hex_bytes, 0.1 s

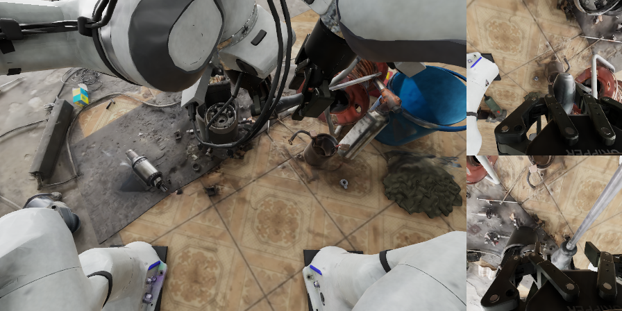R 122 363 269, -17 99 -2, -3 -3 -100, 72. L 75 383 269, 42 91 -1, 1 1 100, 35. Camera 705, -1 92 38, 100 1 0

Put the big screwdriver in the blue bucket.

8087FF7FE800800800A318008007FC800800800FEC
